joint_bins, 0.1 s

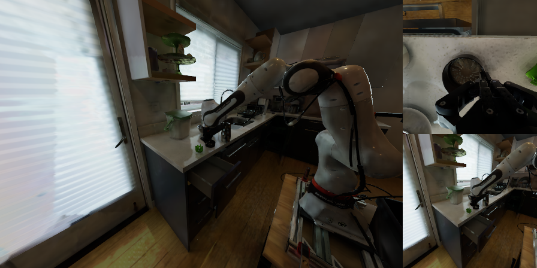R joints 28 26 -25 -106 3 136 5, 662 40 24, 10 -14 -98, 2 99 -14, 5. Camera 159 659 413, 63 -69 -36, -74 -68 1

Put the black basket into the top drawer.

129 124 127 130 126 123 128 1
